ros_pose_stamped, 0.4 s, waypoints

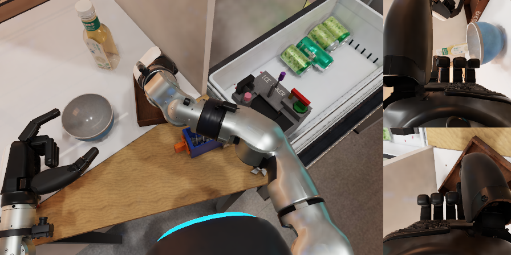R 433 -3 49, -4 9 -100, 94 33 -1, 11, tips -62 87 181, -68 116 186, -56 85 122, -74 95 117, -93 101 109. L 322 198 163, 53 -83 17, -83 -55 -13, 97, tips -25 -37 201, -26 -152 207, -29 -83 134, -49 -88 131, -70 -93 128. Camera 72 19 630, 40 -10 -91, -25 -97 0
right_pose: {position: {x: 0.4325, y: -0.0032, z: 0.0487}, orientation: {x: -0.577, y: -0.816, z: -0.024, w: 0.041}}
right_gripper: {position: 0.0111}
right_thumb: {thumb_x: -0.0622, thumb_y: 0.0868, thumb_z: 0.1814}
right_index: {index_x: -0.0675, index_y: 0.1159, index_z: 0.1858}
right_middle: {middle_x: -0.0559, middle_y: 0.0852, middle_z: 0.1219}
right_ring: {ring_x: -0.0743, ring_y: 0.0949, ring_z: 0.1167}
right_little: {little_x: -0.0925, little_y: 0.1013, little_z: 0.1086}
left_pose: {position: {x: 0.3221, y: 0.1980, z: 0.1627}, orientation: {x: 0.543, y: -0.349, z: 0.692, w: 0.323}}
left_gripper: {position: 0.0970}
left_thumb: {thumb_x: -0.0248, thumb_y: -0.0371, thumb_z: 0.2008}
left_index: {index_x: -0.0259, index_y: -0.1523, index_z: 0.2074}
left_middle: {middle_x: -0.0291, middle_y: -0.0831, middle_z: 0.1343}
left_ring: {ring_x: -0.0491, ring_y: -0.0875, ring_z: 0.1306}
left_little: {little_x: -0.0699, little_y: -0.0928, little_z: 0.1281}

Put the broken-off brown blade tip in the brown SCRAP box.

right_pose: {position: {x: 0.4332, y: -0.0031, z: 0.0278}, orientation: {x: -0.576, y: -0.816, z: -0.024, w: 0.038}}
right_gripper: {position: 0.0000}
right_thumb: {thumb_x: -0.0622, thumb_y: 0.0867, thumb_z: 0.1815}
right_index: {index_x: -0.0676, index_y: 0.1160, index_z: 0.1859}
left_pose: {position: {x: 0.3221, y: 0.1980, z: 0.1629}, orientation: {x: 0.543, y: -0.350, z: 0.692, w: 0.323}}
